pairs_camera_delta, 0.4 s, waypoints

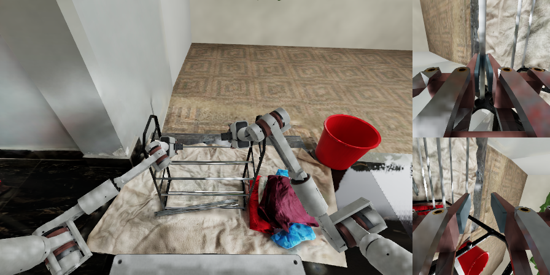R 99 -5 791, -7 2 100, -10 -100 2, 30. L -143 47 977, 13 5 99, 0 100 -5, 8. Base. Camera 1051, 0 -71 -71

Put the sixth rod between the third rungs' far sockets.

R: position x=+40 y=+49 z=+122 rotation rx=-1.7 ry=+6.2 rz=+4.7 grip=+1 | L: rotation rx=-0.1 ry=+0.0 rz=+0.0 grip=-8 | base forward=+0 left=+0 turn_left=+0.0
